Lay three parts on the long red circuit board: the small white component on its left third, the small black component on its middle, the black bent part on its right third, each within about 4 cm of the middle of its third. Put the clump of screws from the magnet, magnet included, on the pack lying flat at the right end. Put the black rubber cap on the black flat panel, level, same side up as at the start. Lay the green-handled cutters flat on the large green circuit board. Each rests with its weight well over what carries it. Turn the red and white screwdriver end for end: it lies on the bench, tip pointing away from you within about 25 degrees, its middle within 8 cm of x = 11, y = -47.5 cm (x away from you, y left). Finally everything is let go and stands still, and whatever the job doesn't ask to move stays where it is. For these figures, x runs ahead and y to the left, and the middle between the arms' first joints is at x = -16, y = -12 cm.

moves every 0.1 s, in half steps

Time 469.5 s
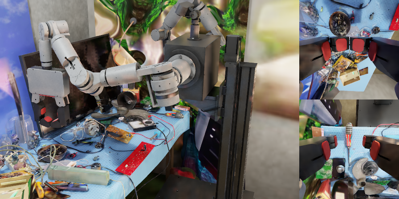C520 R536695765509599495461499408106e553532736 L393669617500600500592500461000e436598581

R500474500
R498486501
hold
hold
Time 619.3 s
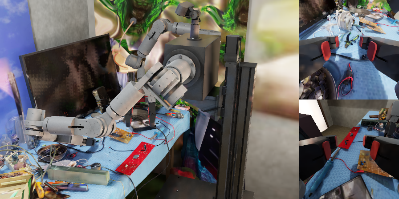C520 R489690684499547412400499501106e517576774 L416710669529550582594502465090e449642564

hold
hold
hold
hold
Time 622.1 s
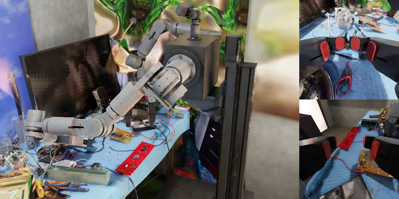C520 R489690684499547412400499501106e517576774 L417712669530550581594500465002e449642564

hold
L498502501
L498502501
hold
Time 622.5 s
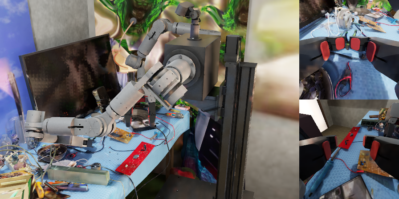C520 R489690684499547412400499501106e517576774 L417712669530549582594500465002e449642565

hold
L500496500
L500490500
L496486495
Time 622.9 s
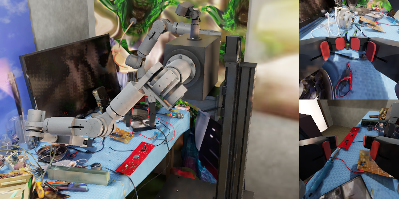C520 R489690684499547412400499501106e517576774 L417712669530550581594500465002e449642564

L493484492
L491482489
L491478489
L492474490
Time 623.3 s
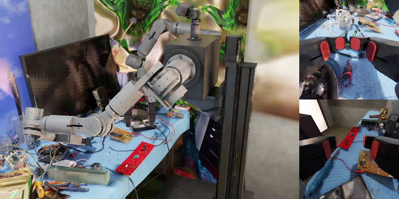C520 R489690684499547412400499501106e517576774 L416709666530550581594500465002e448640563

L494474490
L493478494
L493478494
L494472491
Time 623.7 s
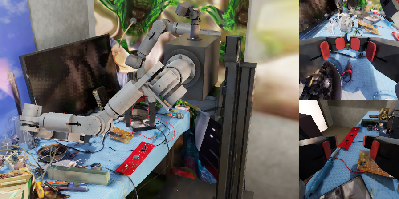C520 R489690684499547412400499501106e517576774 L414704664530550581594500465002e447639562

L495472493
L497486497
L498496501
hold
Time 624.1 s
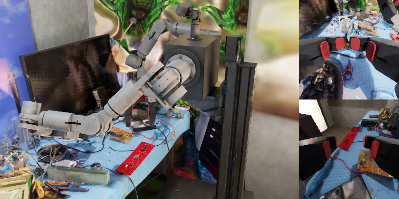C520 R489690684499547412400499501106e517576774 L414701664530550581594500465002e447638561

hold
hold
L510496492500502500499
L517494484500504500499
L521494483500504500499
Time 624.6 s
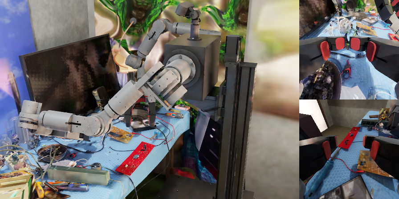C520 R489690684499547412400499501106e517576774 L416700662531550581593500463002e447639560

L523496482500504500499
L523496482500506500499
L522496480
L521496483500504500499
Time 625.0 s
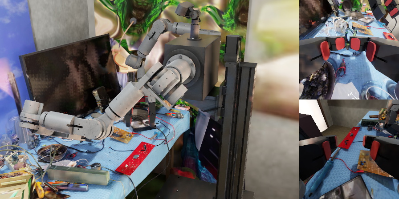C520 R489690684499547412400499501106e517576774 L420699658534550579592501460002e449641557

L513498488
L515498489500504500499
L520498485
L523498482500504500499
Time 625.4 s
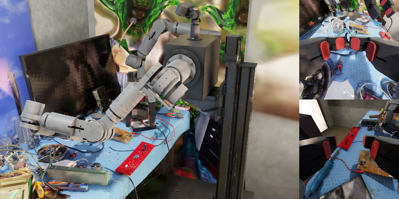C520 R489690684499547412400499501106e517576774 L424699655536550579591501458002e451642555

L522500480500506500499
L521498483
L521498483500504500499
L523498482500506500499
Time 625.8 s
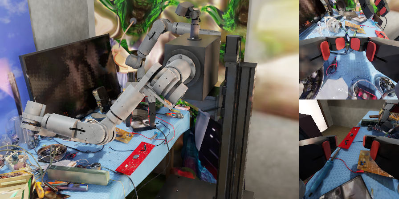C520 R489690684499547412400499501106e517576774 L428698651539551577589500455002e452643552

L514500488
L513502488
L517504484500504500499
L523506482
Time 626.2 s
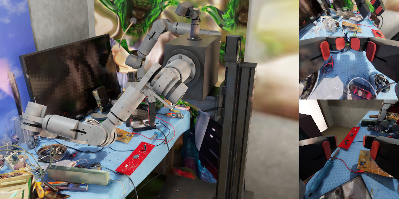C520 R489690684499547412400499501106e517576774 L432699649540551576588501453002e453644550

L523504482500506500499
L523506482
L521506483502504499499
L521506483502504499499
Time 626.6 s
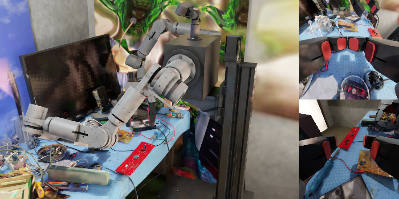C520 R489690684499547412400499501106e517576774 L436700645543550575587500450002e455645548

L521508483500506500499
L521510483
L519508484500504500499
L519510484
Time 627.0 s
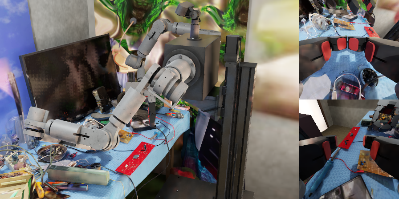C520 R489690684499547412400499501106e517576774 L440702641546550574585500447002e456646547

L516508487500504500499
L511506491
L508506493
L508510493500504500499
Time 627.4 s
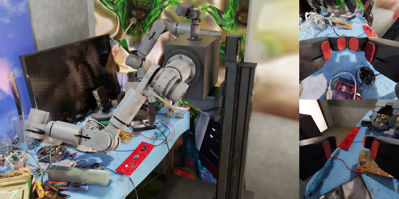C520 R489690684499547412400499501106e517576774 L443703639547550573584500446002e457647546

L510510492
L509508494
L507508495500502500499
L507508495
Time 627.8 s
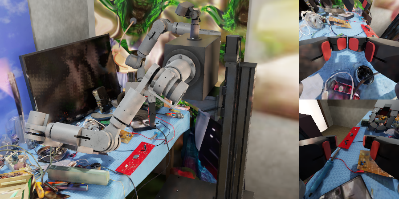C520 R489690684499547412400499501106e517576774 L444705638548550572583500444002e457647546

L505506496
L503508497
L502508499
L502506499
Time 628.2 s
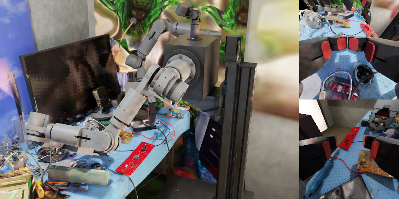C520 R489690684499547412400499501106e517576774 L445706638549550572583500444002e458647546

L503506497
L503506497
L502506499
L500506500
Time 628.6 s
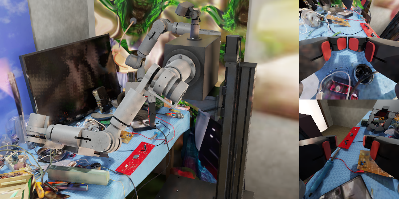C520 R489690684499547412400499501106e517576774 L446707637549550572583500444002e458648545

L500504500
L500504500
L500504500
L502504499
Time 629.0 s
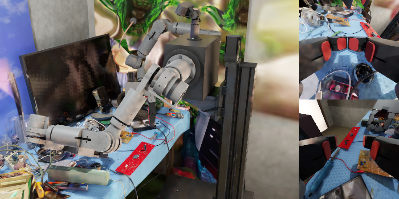C520 R489690684499547412400499501106e517576774 L445708637549550572583500444002e458648545

L500504500
L500506500
L500506500
L500506500
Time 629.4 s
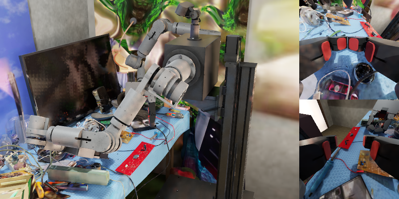C520 R489690684499547412400499501106e517576774 L446709637549550572583500444002e458648546

L500504500
hold
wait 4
L500494500500500500540
L500486500500500500540
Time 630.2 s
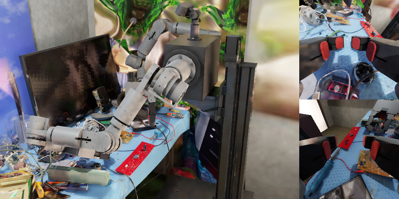C520 R489690684499547412400499501106e517576774 L446709637549550572583500444025e458648546

L500476500500500500540
L501472502500500500540
L500476500500500500540
L496478495497500503534
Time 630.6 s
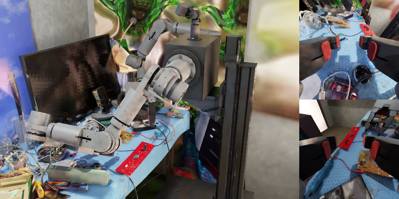C520 R489690684499547412400499501106e517576774 L446704637549551571583500444091e458647544

L493476492493498505527
L490474491491496506510
L489474489491496506500
L489476489491496506500
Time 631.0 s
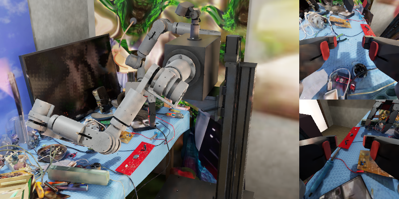C520 R489690684499547412400499501106e517576774 L443700635545556570584501446106e459646542

L489476489491498506500
L493484492494498502500
L491484493494496502500
L484480492493496503500
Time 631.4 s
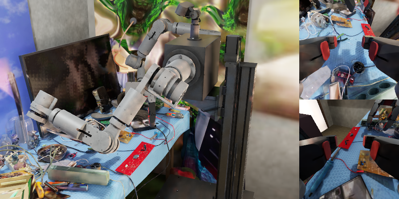C520 R489690684499547412400499501106e517576774 L441695633542561568585500448106e458644540

L481482490493496503500
L479480491493496503500
L483480490491496504500
L481480490491496506500
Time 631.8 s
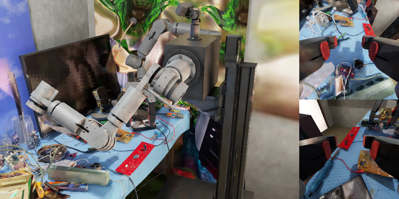C520 R489690684499547412400499501106e517576774 L438691632539565566587499450106e456641539

L486486493495496504500
L485488491494496502500
L481486490491496504500
L477482490491496504500
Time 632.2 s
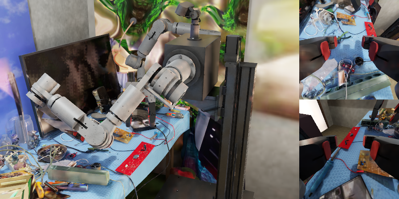C520 R489690684499547412400499501106e517576774 L434688630535569563588499452106e454638538

L477484490493496503500
L477484490491496504500
L478484489491496504500
L484488493494496502500
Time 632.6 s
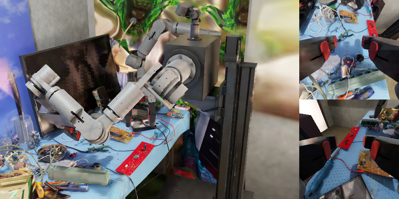C520 R489690684499547412400499501106e517576774 L429685628531574559589498455106e450633539

L484488493494496502500
L481484490493496503500
L477482490491496506500
L477484490491494506500
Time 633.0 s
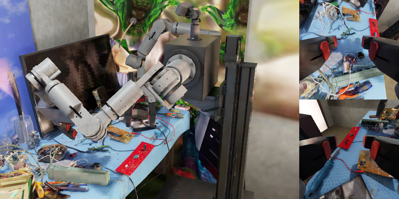C520 R489690684499547412400499501106e517576774 L425682626527578556591498458106e448629540

L478484489491494504500
L478484489491496504500
L484486493494498502500
L493494499
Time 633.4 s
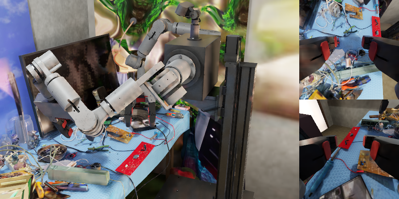C520 R489690684499547412400499501106e517576774 L422679624524582553592498461106e446625540

hold
hold
hold
R491500493497508499500
R479500487497516499500
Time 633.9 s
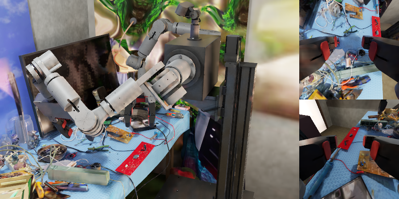C520 R488690683496546411400499504106e517576774 L422679624524582553592498461106e446625541

R474498485498518501500
R476498484498518501500
R483498490498512501500
R483498490498514501500
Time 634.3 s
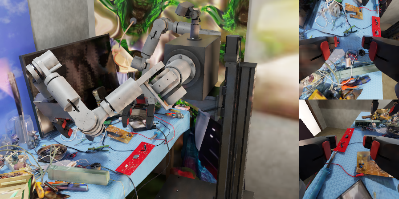C520 R485690680487545412401499514106e518574776 L422679624524582553592498461106e446625541

R479498485498516501500
R476498484498518501500
R476498484498518501500
R484498492498512501500
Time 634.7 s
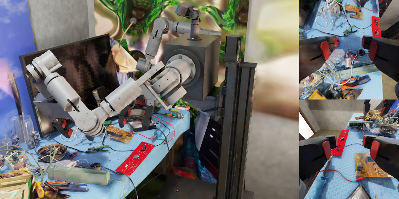C520 R479689677475544414404498527106e519574778 L422679624524582553592498461106e446625541

R483500490498512501500
R479500485498518501500
R478498483497520499500
R475500486497520499500
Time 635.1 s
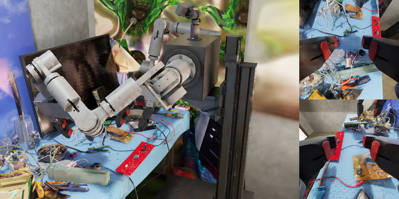C520 R475689674464542417408499539106e519575780 L422679624524582553592498461106e446625541

R483500490500512500500
R485502491500512500500
R479504487498516501500
R476504484497520499500
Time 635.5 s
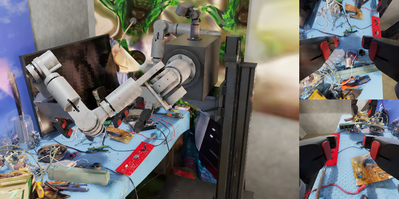C520 R471689671455541421413498549106e518578781 L422679624524582553592498461106e446625541

R475504486497520499500
R486504493498512501500
R484506493499514503500
R479506487497522503500
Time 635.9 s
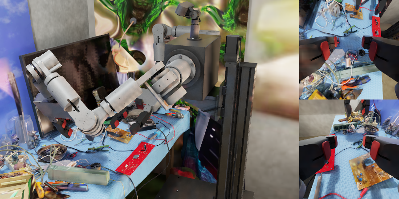C520 R467690669445540427419498559106e517584780 L422679624524582553592498461106e446625541

R476508488496526502500
R478510488496526502500
R478512488497528503500
R482512488497526503500
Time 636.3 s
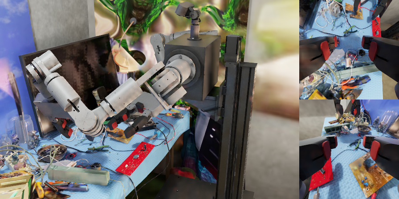C520 R462692667431537438432498573106e514598773 L422679624524582553592498461106e446625541

R482514488499526503500
R478516489497526503500
R482516488496524502500
R485514489499524503500
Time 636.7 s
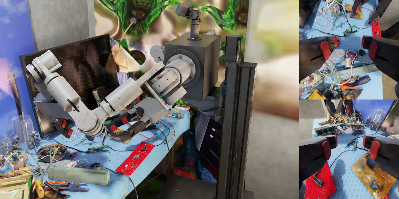C520 R458695665420535451447498585106e513614763 L422679624524582553592498461106e446625541

R484514492499522503500e518588471
R485510491497520503500e526586483
R489512494496518502500
R489512494498516501500
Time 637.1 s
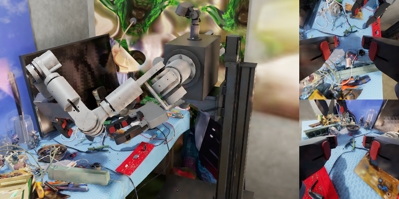C520 R456698664414533461458498591106e517628757 L422679624524582553592498461106e446625541

R490508491499514503500
R491508495499514503500e529560486
R491508495498512501500e532560493
R493506492498510501500
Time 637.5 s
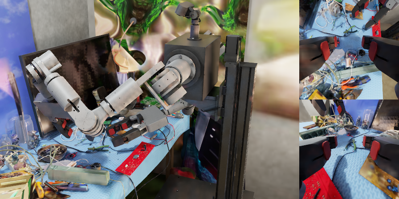C520 R453699661410531470468498595106e523639751 L422679624524582553592498461106e446625541

R492508497498510501500
R496504495498508501500
R496502495500506500500e524538496
R495504498500506500500e529542501
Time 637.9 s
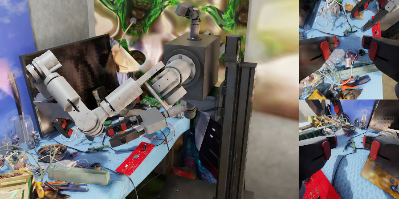C520 R452699661408530475473499596106e526644748 L422679624524582553592498461106e446625541

R496504500498508501500
R497504497499506503500
R496504495499504503500
R495502498500506500500e523528497
